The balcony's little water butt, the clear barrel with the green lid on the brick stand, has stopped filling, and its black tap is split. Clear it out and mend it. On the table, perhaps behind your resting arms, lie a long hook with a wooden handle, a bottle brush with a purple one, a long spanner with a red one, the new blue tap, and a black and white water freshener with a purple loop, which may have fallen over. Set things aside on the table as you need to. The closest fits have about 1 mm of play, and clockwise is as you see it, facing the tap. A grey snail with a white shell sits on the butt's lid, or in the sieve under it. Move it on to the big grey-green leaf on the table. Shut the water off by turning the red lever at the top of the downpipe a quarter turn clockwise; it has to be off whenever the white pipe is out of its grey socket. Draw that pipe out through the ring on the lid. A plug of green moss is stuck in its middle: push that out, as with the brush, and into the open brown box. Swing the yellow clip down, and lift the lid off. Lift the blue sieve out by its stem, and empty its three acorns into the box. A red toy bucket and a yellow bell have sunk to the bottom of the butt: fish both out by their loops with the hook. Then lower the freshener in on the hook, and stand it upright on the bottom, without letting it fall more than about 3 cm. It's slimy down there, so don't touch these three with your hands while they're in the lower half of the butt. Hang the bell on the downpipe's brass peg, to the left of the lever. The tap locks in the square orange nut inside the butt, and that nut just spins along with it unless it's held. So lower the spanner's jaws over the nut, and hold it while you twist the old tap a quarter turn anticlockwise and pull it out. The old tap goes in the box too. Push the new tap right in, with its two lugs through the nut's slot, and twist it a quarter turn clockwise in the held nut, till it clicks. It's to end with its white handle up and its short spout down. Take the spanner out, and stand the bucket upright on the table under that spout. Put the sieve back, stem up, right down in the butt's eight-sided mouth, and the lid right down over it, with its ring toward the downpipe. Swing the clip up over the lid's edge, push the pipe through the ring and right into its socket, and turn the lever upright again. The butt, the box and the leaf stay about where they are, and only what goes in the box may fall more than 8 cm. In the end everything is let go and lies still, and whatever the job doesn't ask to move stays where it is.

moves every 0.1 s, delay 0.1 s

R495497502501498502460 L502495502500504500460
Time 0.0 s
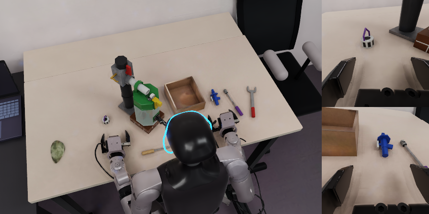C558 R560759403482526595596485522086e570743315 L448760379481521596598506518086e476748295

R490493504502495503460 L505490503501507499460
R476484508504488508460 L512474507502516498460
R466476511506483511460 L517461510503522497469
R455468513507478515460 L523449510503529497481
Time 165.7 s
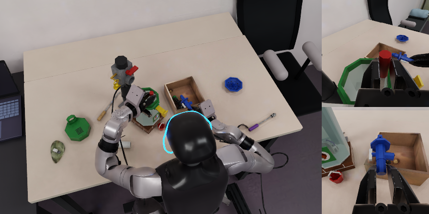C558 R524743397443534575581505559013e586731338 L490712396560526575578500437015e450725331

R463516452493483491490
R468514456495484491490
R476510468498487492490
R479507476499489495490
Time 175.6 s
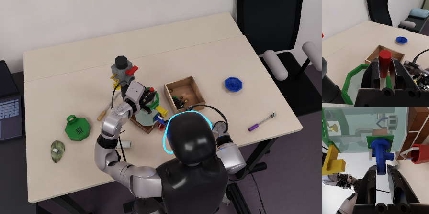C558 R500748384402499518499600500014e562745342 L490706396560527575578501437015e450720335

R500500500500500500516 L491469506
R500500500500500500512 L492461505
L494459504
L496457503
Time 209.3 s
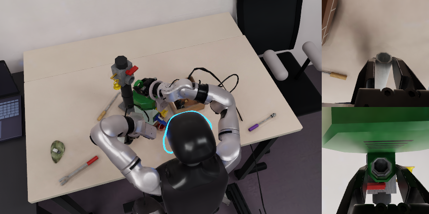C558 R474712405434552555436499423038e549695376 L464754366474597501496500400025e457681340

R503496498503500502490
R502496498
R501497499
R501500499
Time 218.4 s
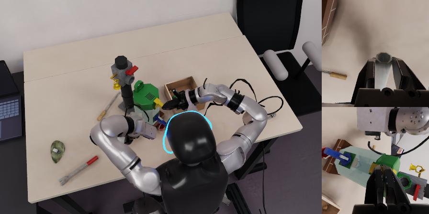C558 R498719384414551492449414493000e578703367 L464754366474597501496500400025e457680340

R522485500 L507489502505496499490
R521489506495506500500 L518475504511495497490
R511493515490511500500 L526465506516495495490
R500494528479520502500 L534453508520498491490
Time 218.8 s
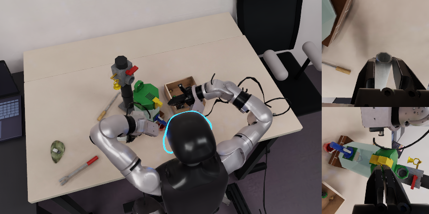C558 R504715386415552494448414499000e580701365 L467748368475596510500510400025e457677338

R495494537471526503500 L537447509521502488490
R489492536464526506500 L537442509521509489490
R486492534461525508500 L535441508520514490490
R484491529459523510500 L533442508520520496490e495492477
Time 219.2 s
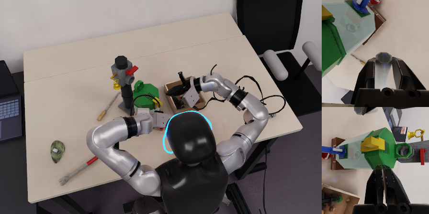C558 R501713396412547501458419541000e577701367 L479728372488592536499536407025e457670329

R484491526458521510500 L532443510522524500490e496496482
R484491522458519511500 L534455519524528504490
R484492519458517512500 L536467524524531504490
R484491517458516513500 L535486524519529501490
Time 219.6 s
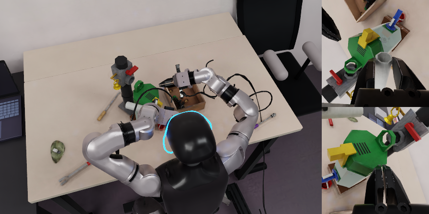C558 R494711404407537501481449584000e569703372 L490710377503580560475559423025e455668323

R484490516458515513500 L532495523515525499490
R485490514457514513500 L519502519510517498490
R485491512457513514500 L507506517506510498490
R485491511457512515500e479509505 L497507513503504499490
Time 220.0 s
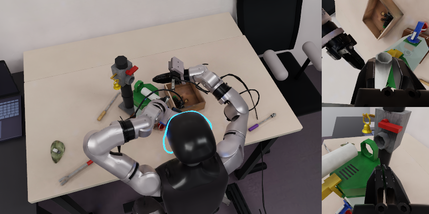C558 R488709410403523503503498600000e562705374 L500710383521570568456569442025e455671326

R485491510458512515500e478510504 L495506510
R487491508458510514500 L496502507
R489492507458509514500 L498500505
R490493504462506513500 L499499503
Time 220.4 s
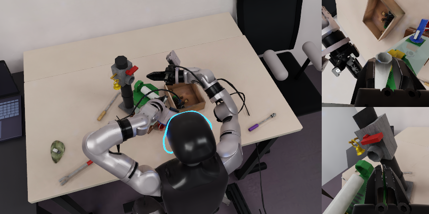C558 R483708414401510510514549586000e555708375 L499712386523570568455570444025e454672327

R490490502467504513500 L499499503
R492493500474503509500 L499499503
R492492499479501508500 L499499502
R494492497486500506500 L499499502
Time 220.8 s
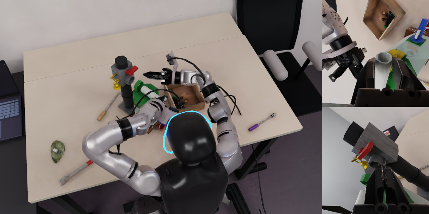C558 R480708415401502515511580559000e550710375 L499712386523569568455570445025e454672327

R495495497491499504500 L499499502
R496493496497498503500 L500500502
R497496497 L500500502
R496494496e495501500 L500499502
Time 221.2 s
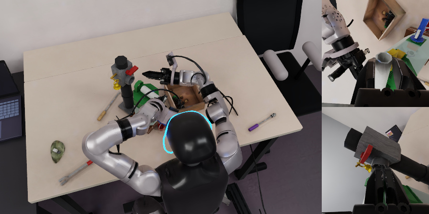C558 R479708416401500516508587548000e548711375 L499712386523569568455570445025e454673327

R496493495e495501500 L500500502
R497494496 L500500502
R499496498 L500500502
R497497496 L500500502
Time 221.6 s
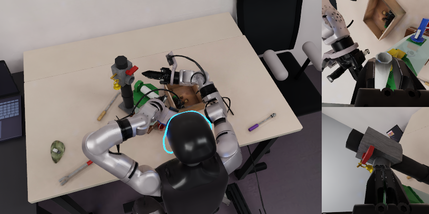C558 R479707415401499516507587548000e547711375 L499712386523569568455570445025e454673327

R497497496 L500500502
R497496496 L500499502
R497497496 L500498502
R497496496
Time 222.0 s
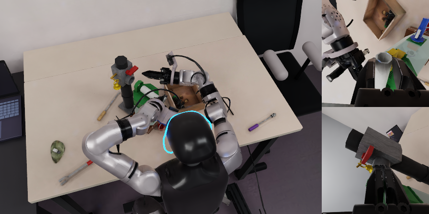C558 R479707415401500516507587548000e547711375 L498712386523569569455570444025e453673327

R497496496
R497496496
R497497496
R497496496
R497496496
R497496496
R497496496
R497496496
R497496496
R497496496
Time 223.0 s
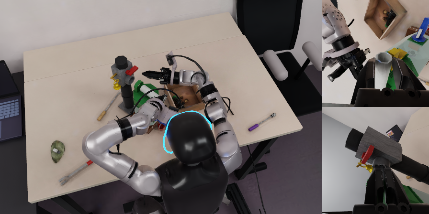C558 R479707415401500516508587548000e547711375 L499712386523569569455570445025e453673327

R497496497
R498496497
R498497497
R497497497
R498497497
R498497497 L498501502500499499490
R498497497 L497501504499499498490
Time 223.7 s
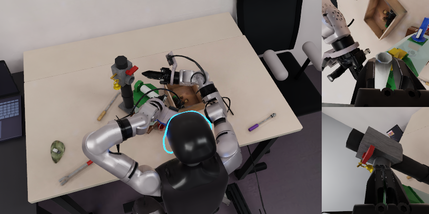C558 R479707415401500515507587548000e547711375 L498712386523569569456570445025e453673327

R497497497 L495501506
R497497497 L494499506
R498497497 L493500505
R498497497 L493500505
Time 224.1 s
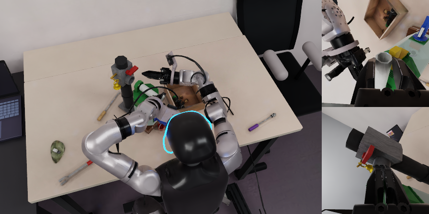C558 R479707415401500515507587548000e547711375 L497712388524569568457571444025e453674327

R498497497 L492501505
R497497497 L493500505
R498497497 L493501506
R498497497 L491500508
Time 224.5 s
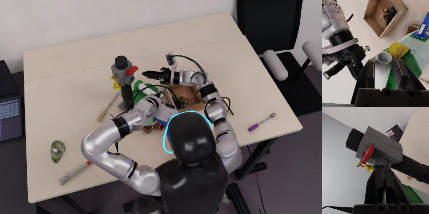C558 R479707415401500515507587548000e547711375 L496712389525569567456570444025e452674327

R498497497 L489500508
R498497497 L492500505
R498498497 L493500505
R498498498 L493500505
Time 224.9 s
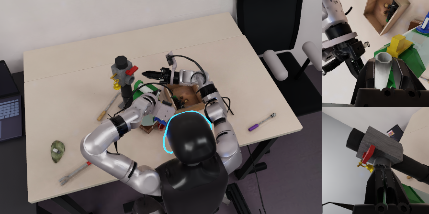C558 R478707415401500515507587549000e547711375 L493712392524569568457571444025e452675327

R498498498 L493500505
R498498498 L493500505
R498498498 L493500504
R498498498 L493501504
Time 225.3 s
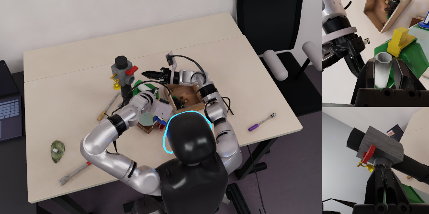C558 R478706415401500515507587549000e547711375 L491712394524569568457571444025e451676327

R498498498 L493500505
R498498498 L494500505
R499498498 L494499505
R499498498 L494500504
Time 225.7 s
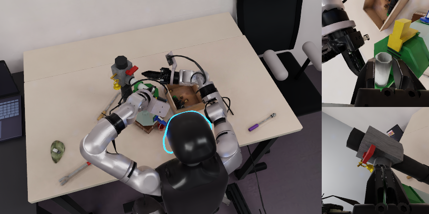C558 R478707415401500515507587549000e547711375 L489712395524569568457571444025e451677328

R499498498 L494500504
R499498499 L494500504
R499498499 L493499505
R499499499 L494499504
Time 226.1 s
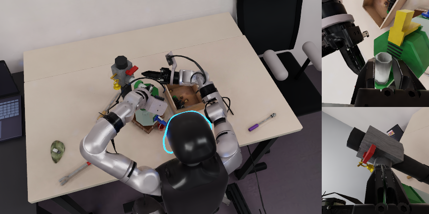C558 R478706415401500515507587549000e547711375 L487712397524569568457571444025e451677328

L494499504
L494499505
L496499503
L497499502
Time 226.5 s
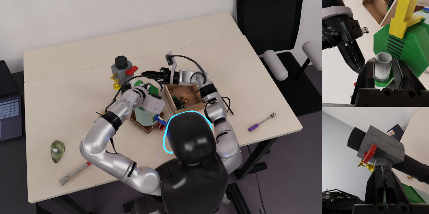C558 R478706415401500514507587549000e547711375 L485712398524569568456570444025e450678328

L498499502
L498499502
L498499502
L498499502
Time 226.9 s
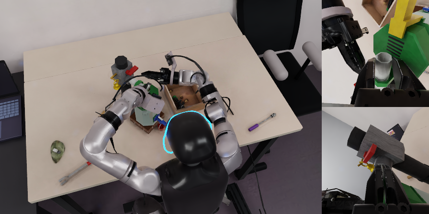C558 R478706414401500514507587549000e547711375 L485712398525570567456570444025e450678328

L498499502
L498499502
L498499502
R493499500 L498499502501498499514
R487498500501500499500 L498499502501498499513
R481499502 L498500501501499499510
R480502505
R486498505
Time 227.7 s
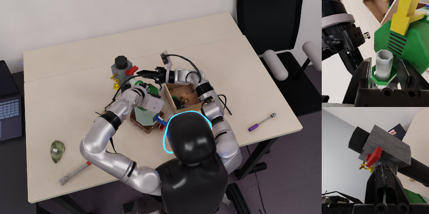C558 R473704414401499513506586551000e544708375 L484712399524569569457571444036e450678328

R494493505 L502500498
R499484503 L500496494
R499480501 L499492490
R498480497 L497483482
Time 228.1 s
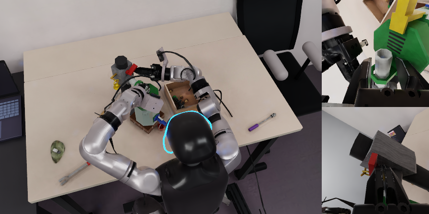C558 R470701415401501514508586551000e540703375 L483711398524568569458571444036e450678327

R498479496 L496478476
R495479491 L490475480499501500540
R493479488500499503500 L485476486498502500540
R492483487500498503500 L482478494499502499535
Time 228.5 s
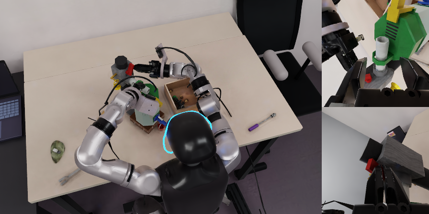C558 R469696415401503516510586550000e539701375 L479704392522568570457571444061e448677320

R492488487 L482479497500502499516
R509494492 L488485498500502499506
R524496493 L493488498
R528501498500498501540e512516501 L499493498
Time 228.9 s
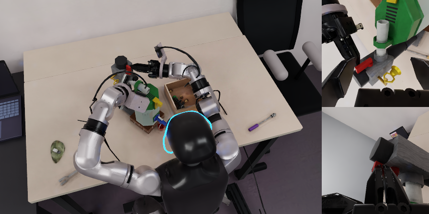C558 R470693412401501515509586550000e540703376 L472698392522569569457570444086e447678318

R526505504500500501540e509510500 L502495499
R518510508500500501540 L504497498
R513513510500500500540 L504497499
R507512509500500499540 L505497498
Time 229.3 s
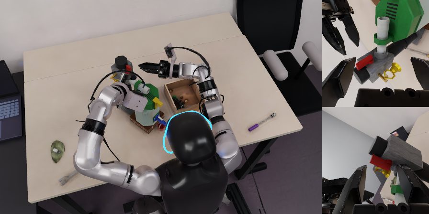C558 R478695414401499514506586550052e544707376 L471697392522569569457571444086e447678318

R503511506500500498526 L505498498
R501505503500500499510 L505498498
R501503502 L505498499
L505498499
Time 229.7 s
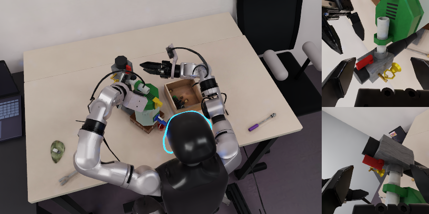C558 R479697415401500514507587550085e545705376 L471697392522569569457570444086e447678318

L505498499
L505498499
L505498499
L504498499
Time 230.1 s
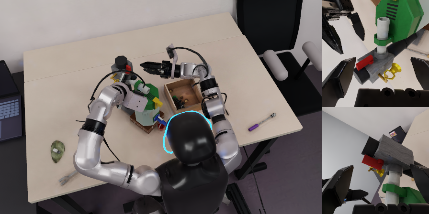C558 R479698416401500514507587549085e545705376 L471697391523569569457571444086e447678318

L503498499
L502499499
hold
hold
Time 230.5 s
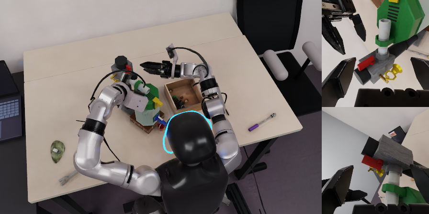C558 R479698416401500514507587550085e545705376 L472697391523568569457571444086e447678318

hold
hold
hold
hold
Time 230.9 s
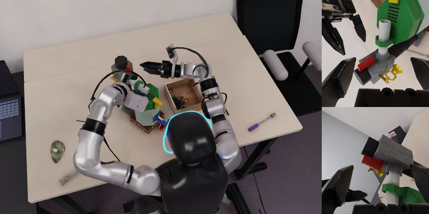C558 R479698416401500514507587550085e545705376 L472697391524568569457571444086e447678318

hold
hold
hold
hold
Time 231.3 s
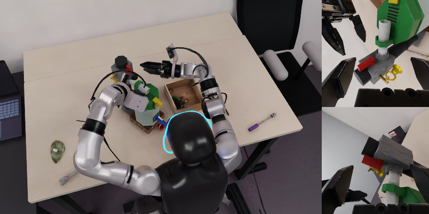C558 R479698416401500514507587550085e545705376 L472697391524568569457571444086e447678318

hold
hold
hold
hold
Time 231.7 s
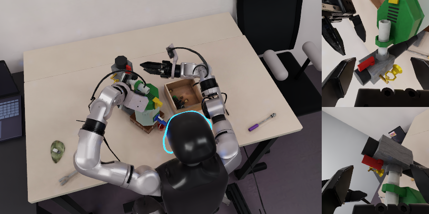C558 R479698416401500514507587550085e545705376 L472697391524568569457571444086e447678318

done
